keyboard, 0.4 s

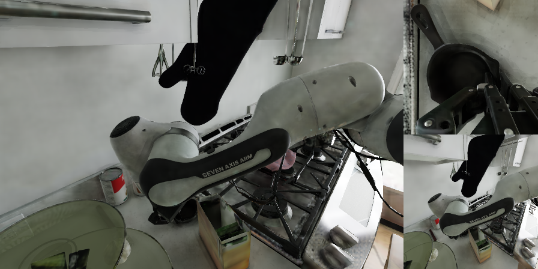R -84 483 426, 21 96 19, -57 28 -77, 12. Camera 503, -1 43 90, 100 1 0

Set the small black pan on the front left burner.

> x11
